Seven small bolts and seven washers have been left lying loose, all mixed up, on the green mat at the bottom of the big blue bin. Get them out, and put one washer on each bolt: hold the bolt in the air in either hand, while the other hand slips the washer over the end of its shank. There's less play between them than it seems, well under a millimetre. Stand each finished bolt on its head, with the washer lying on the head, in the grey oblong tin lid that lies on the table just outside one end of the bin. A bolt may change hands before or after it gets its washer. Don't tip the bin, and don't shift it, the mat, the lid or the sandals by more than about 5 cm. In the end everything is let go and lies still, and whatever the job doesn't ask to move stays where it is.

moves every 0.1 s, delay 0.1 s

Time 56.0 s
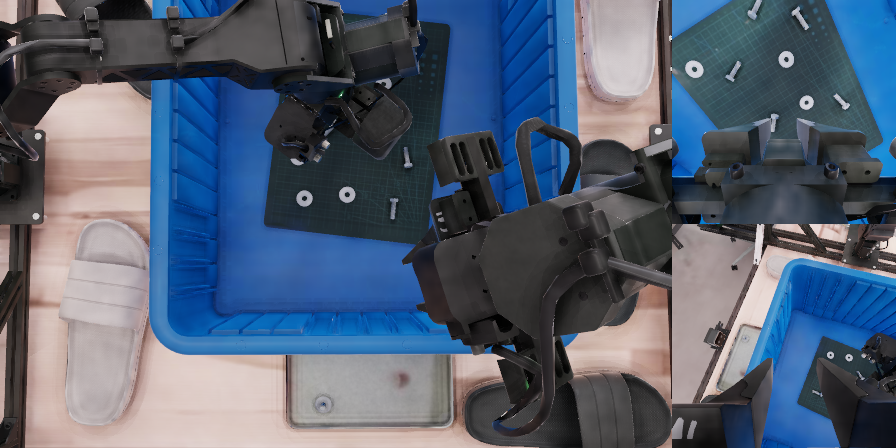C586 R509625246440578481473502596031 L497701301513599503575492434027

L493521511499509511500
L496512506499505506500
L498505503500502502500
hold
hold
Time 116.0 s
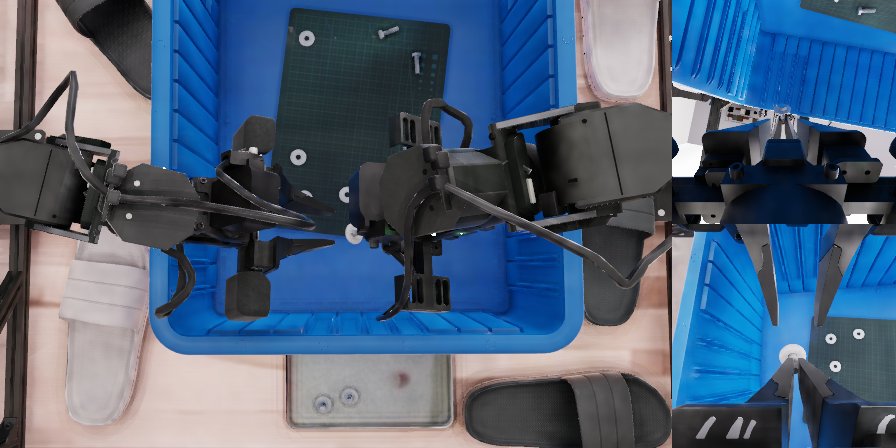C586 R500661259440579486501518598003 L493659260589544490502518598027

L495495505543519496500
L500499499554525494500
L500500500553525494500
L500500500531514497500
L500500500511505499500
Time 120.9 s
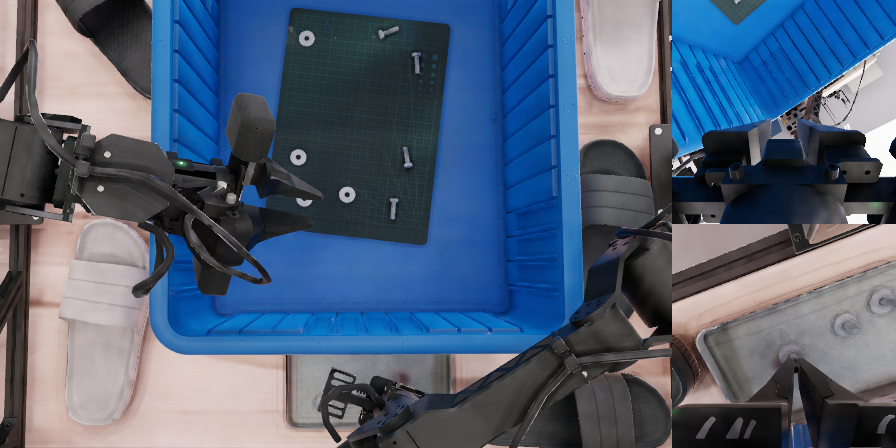C586 R510705207497600495406499535003 L491656263589545491534447578027

R500505511
R500506509
R500507507
R501508506
R500509503
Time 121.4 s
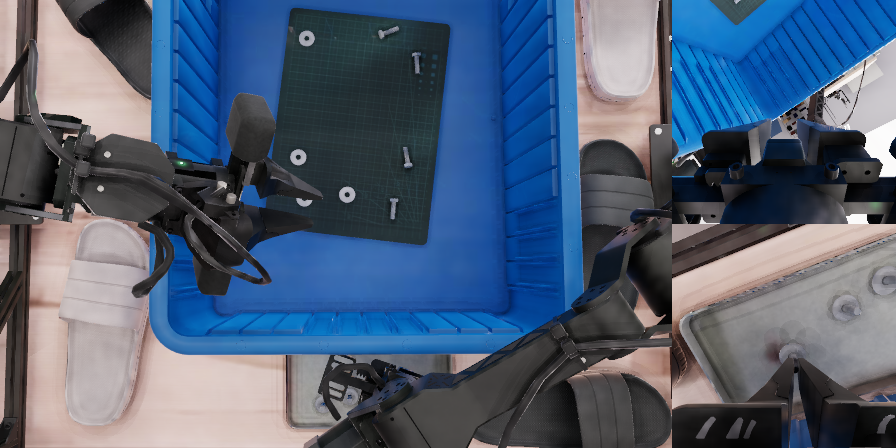C586 R510708212497600495406499535003 L491656263589545491534447578027

R500509502
R500508501
R500507501
R501504501500500500514
R501502501500500500510
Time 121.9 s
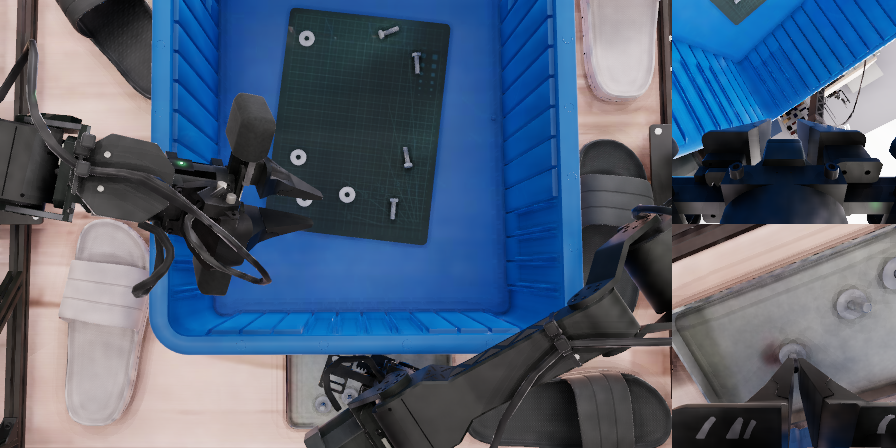C586 R510711213497600495406499535004 L491656263589545491534447578027

R500502501501500500508
hold
hold
hold
R502490502
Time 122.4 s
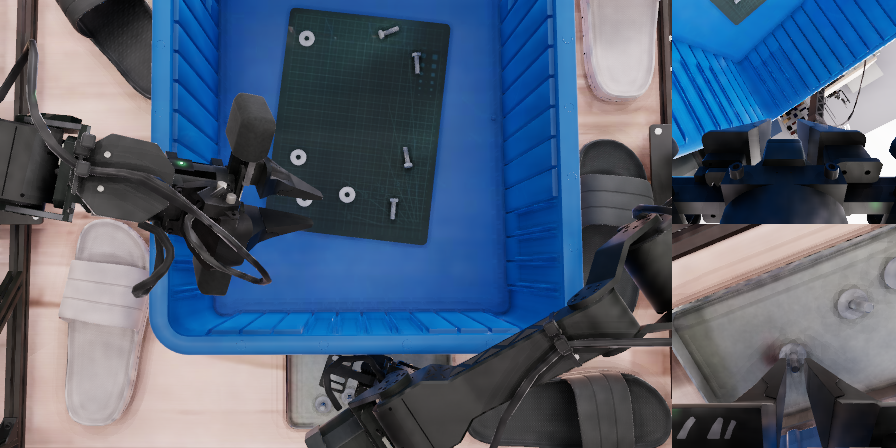C586 R510712213497600495406499535012 L491656263589545491534447578027

R502481505
R500483497
R499491489
R498496485
R499496486
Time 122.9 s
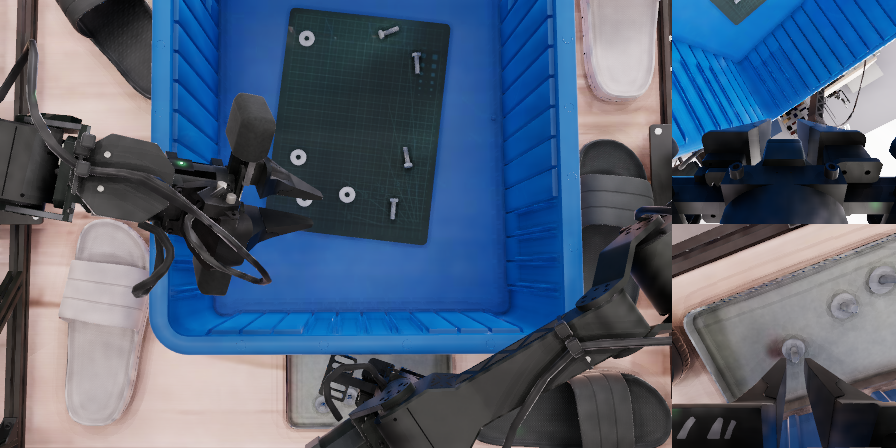C586 R510706210497600495406499534012 L491656263589545491534447578027

R499495486
R499497491
R499479497498500503519
R499459500496500506519
R500447501494500508512
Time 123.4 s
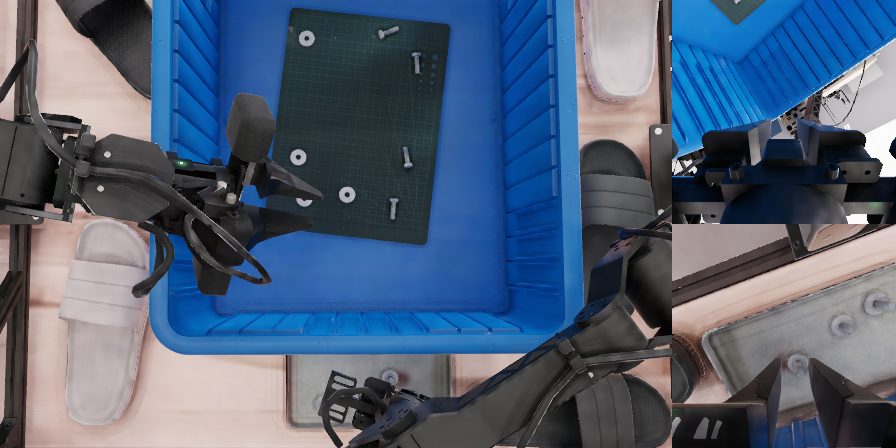C586 R509698207494600493406496535029 L491656263589545491534447578027

R501447503494500508500
R504450506495501508500
R505450509495502508500
R507451514495505507500
R509452517495507506500
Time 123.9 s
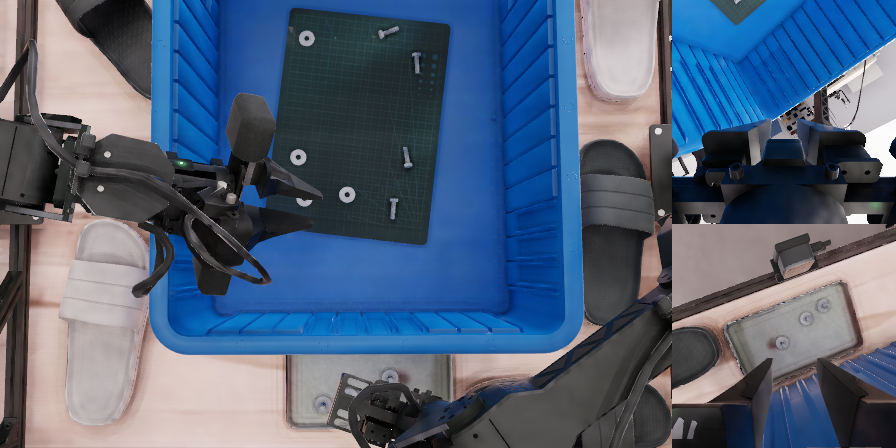C586 R510672209480597484408487538031 L491656263589545491534447578027

R512455522496509505500
R514457525497509505500
R516461528497509504500
R517462530497508504500
R518464532497508505500
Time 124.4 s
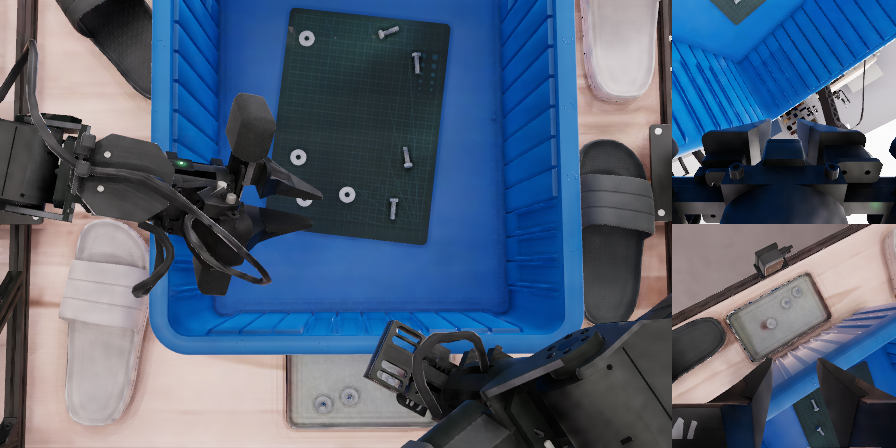C586 R516652221470594482416483551031 L491656263589545491534447578027

R518466534496508506500
R519468535496509507500
R520469535496509507500
R520470535495508507500
R521471537495508507500
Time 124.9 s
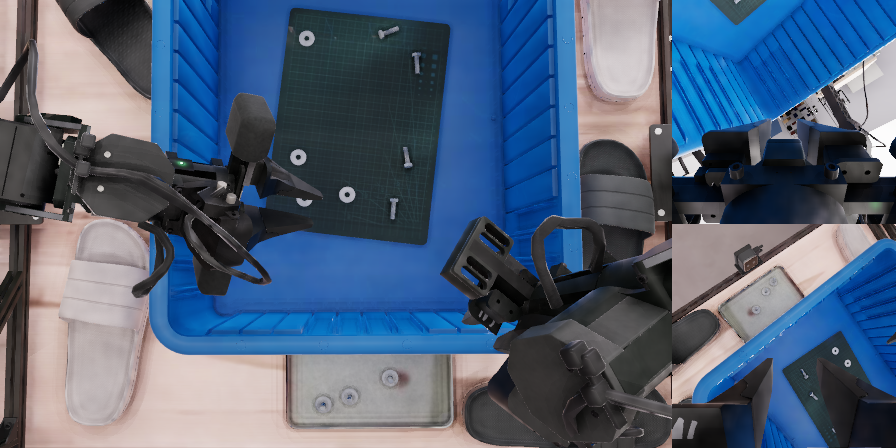C586 R525634238457588481426478564031 L491656263589545491534447578027

R513483522498505504500
R505495507
hold
hold
hold
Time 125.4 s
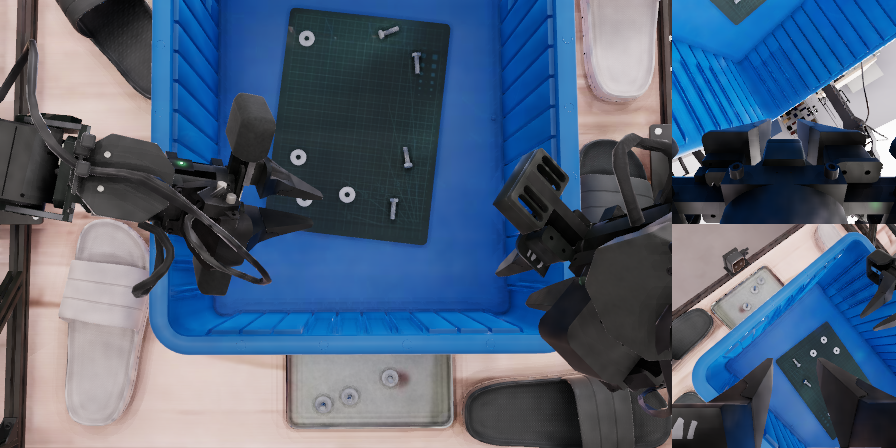C586 R529628245452586481431477569031 L491656263589545491534447578027

hold
L502501500
L505502501503501502500
L510505503507502505500
L516508505511503508500
L520512507513505510500
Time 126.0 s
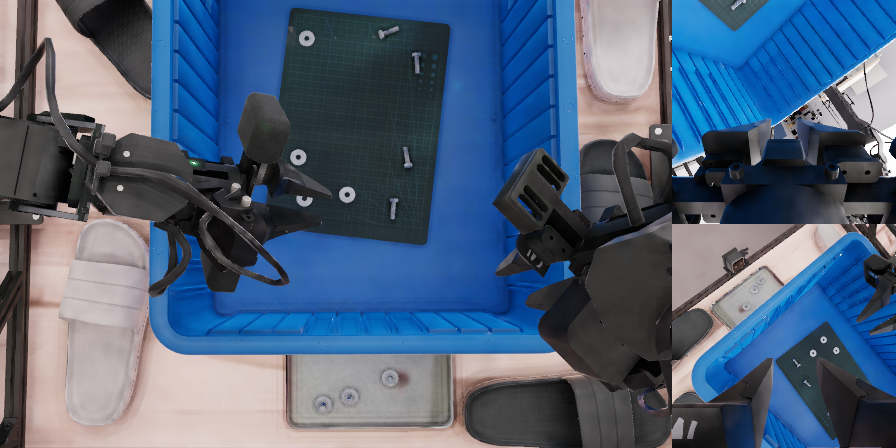C586 R529628245452586481431476569031 L494658264586550493539443573027

L523514508515506512500
L524518510516508514500
L525522512517509515500
L524525515517511516500
L523528516516513518500
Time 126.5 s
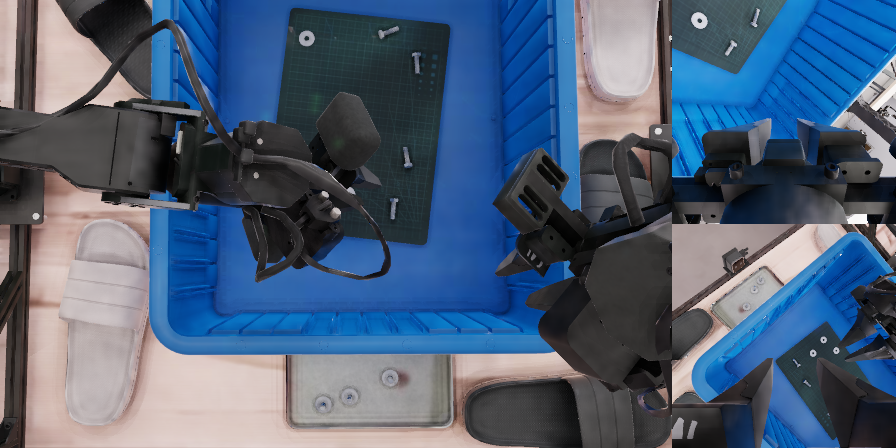C586 R529628245452586481431476569031 L505667269572569498560439551027

L520530518515513519500
L518532519514514518500
L514534519512515518500
L509535519510516518500
L506532518508516517500
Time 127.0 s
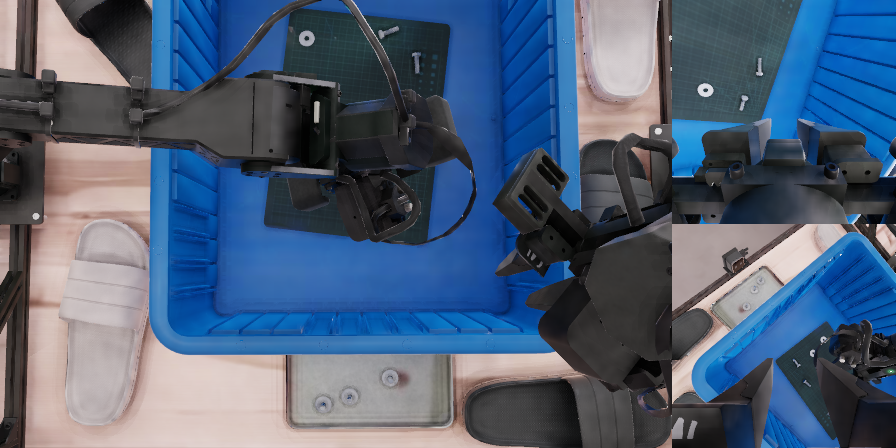C586 R529628245452586481431476569031 L514685279544590502589457517027

L503531517506514516500
L500528515505513514500
L498524513503511512500
L497520510502509510500
L498514508501507507500
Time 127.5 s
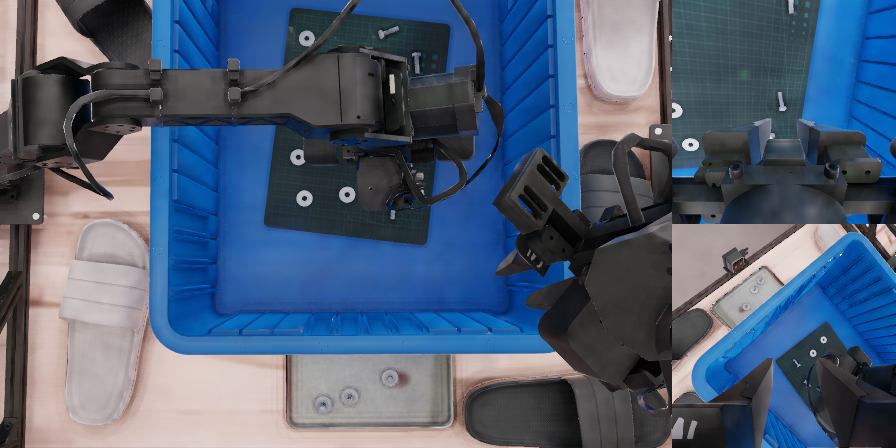C586 R529628245452586481431476569031 L514698286522598501597478494027

L498509505500504504500
L499503502
hold
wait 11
L500503495
L500506489
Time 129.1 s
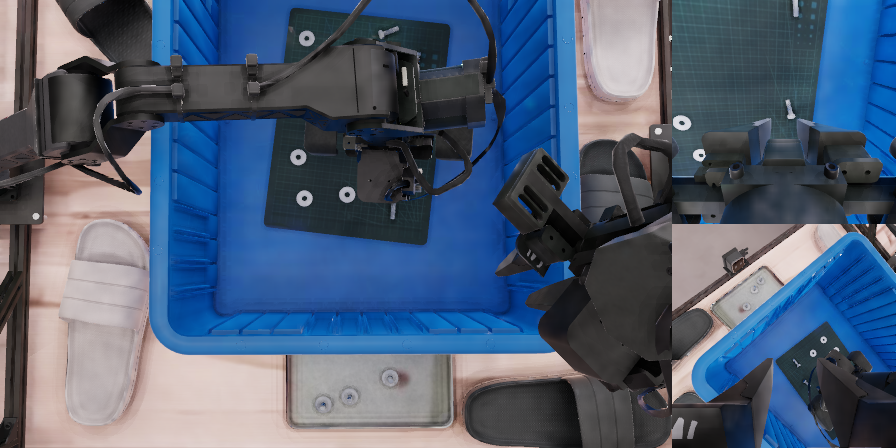C586 R529628245452586481431476569031 L513700287518598500598482490027

L500506486500500501500
L500505487
L501505487
L500506489
L500507490500500501500
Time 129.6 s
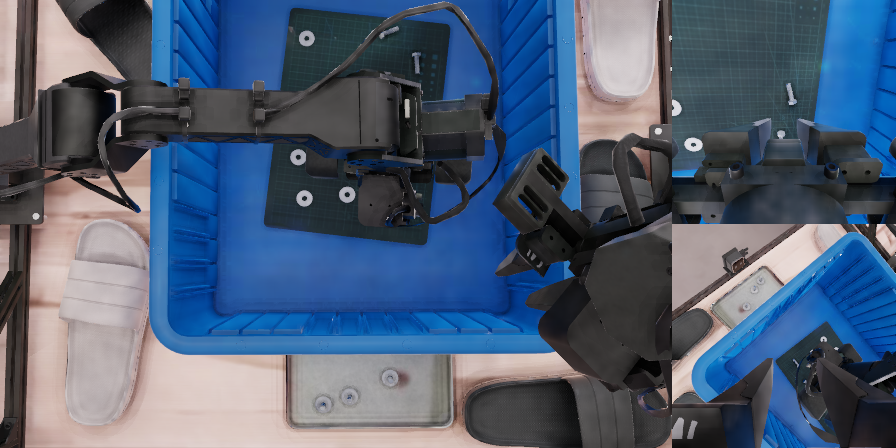C586 R529628245452586481431476569031 L513703280517598500598483490027

L499508489
L500509488500500501500
L500509488
L501509489500500502500
L500510491
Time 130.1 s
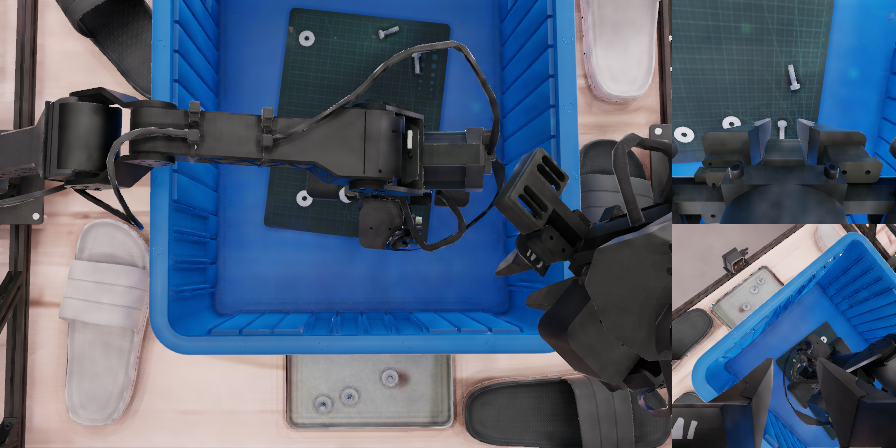C586 R529628245452586481431476569031 L513708274515599500598485490027

L500510492
L500511494501500502500
L500512495
L500510497
L500509498
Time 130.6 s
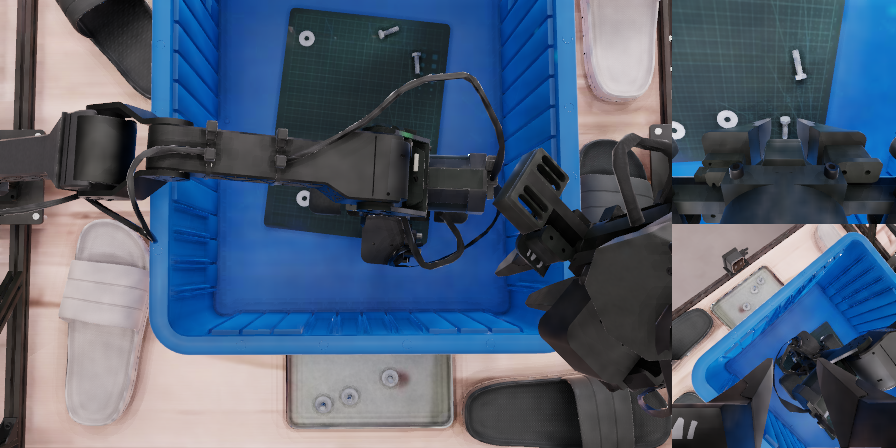C586 R529628245452586481431476569031 L512712271512599500599488490027

L501505500500499500473
L500502501500499500473
L500502500500500500484
L499502501500500501491
L500484501500500499491
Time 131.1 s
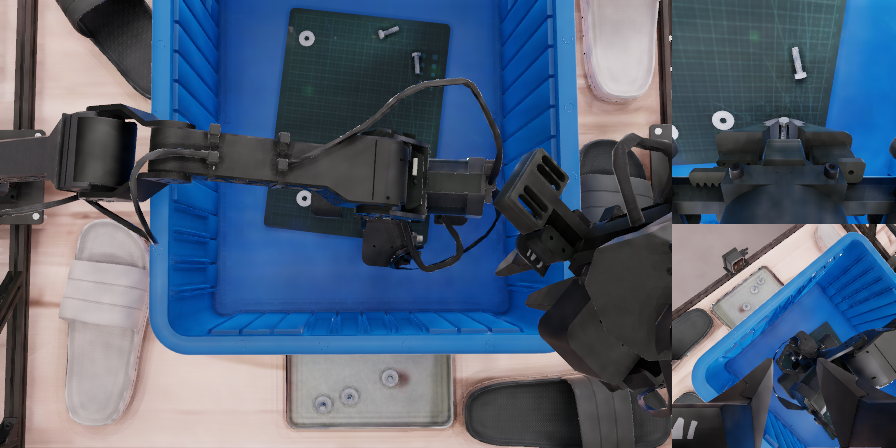C586 R529628245452586481431476569031 L513714270513599500599487490010

L501466501500500496491
L501473500496477497491
L501488500491454499491
L500500500489442501491
L499501500489442501491
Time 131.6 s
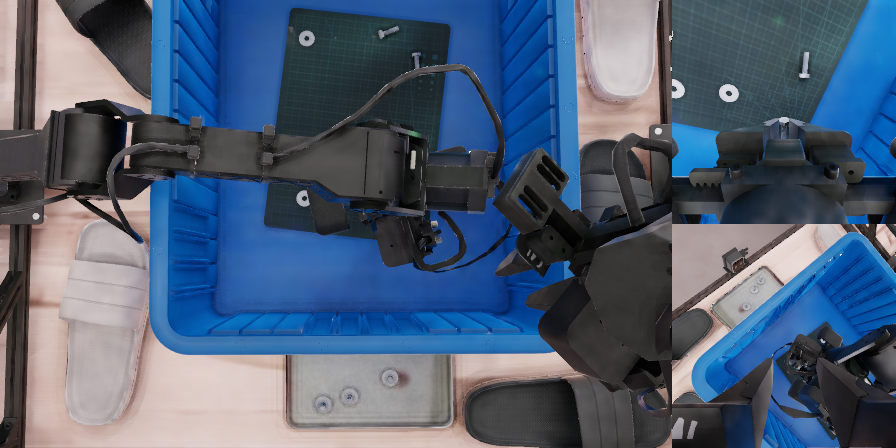C586 R529628245452586481431476569031 L513706270515599500594486531010

L500499499489442501491
L500499500489441501491
L496480499493462493491
L490464498498483487491
L482459495500495483491
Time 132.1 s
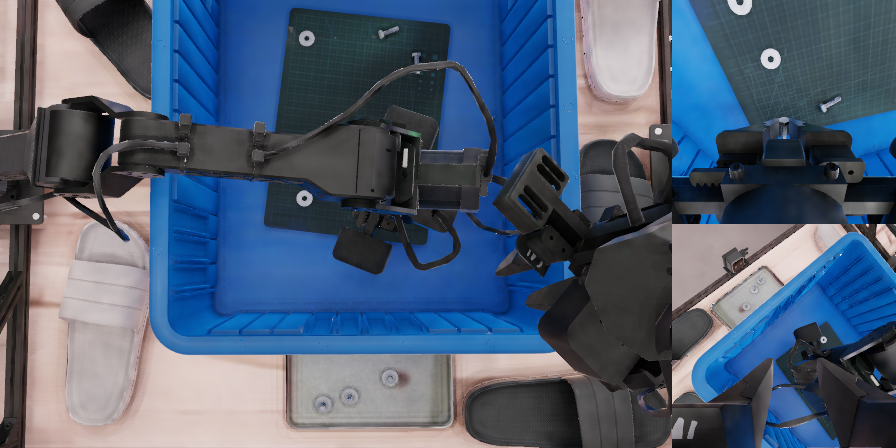C586 R529628245452586481431476569031 L511702270519598500538493592010

L475462493499494483491
L469468493498493484491
L468469493497493483491
L468470493496493483491
L467473493495494484491
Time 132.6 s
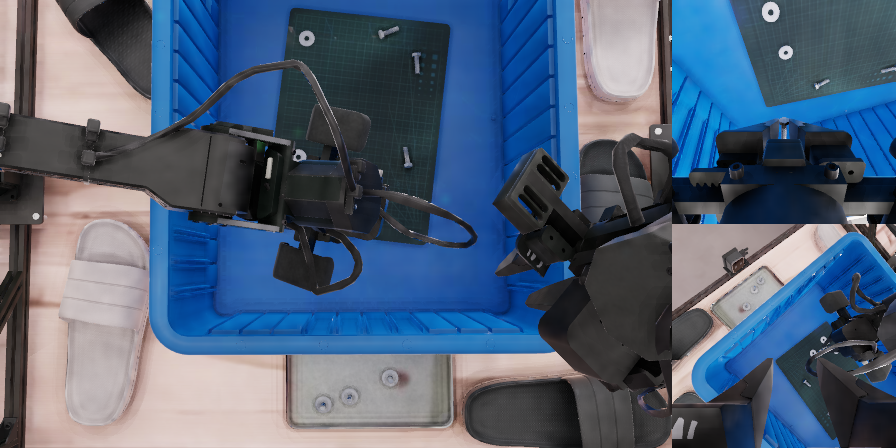C586 R529628245452586481431476569031 L499684266547588501525485596010

L466474492494494484491
L466474492492494485491
L467475492491494485491
L467475493491495485491
L468476493491495485491
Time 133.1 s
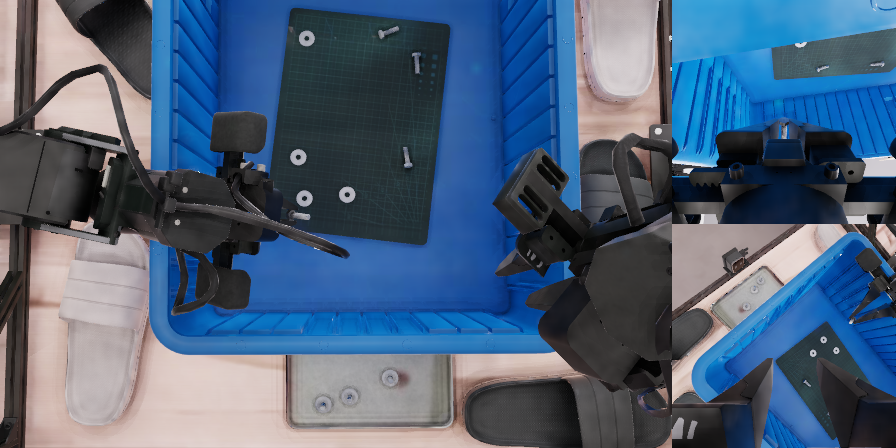C586 R529628245452586481431476569031 L482670262569572498512492599010

L468476492490495486491
L468476492489495487491
L468477493488496487491
L468477493487497487491
L468478493487497487491
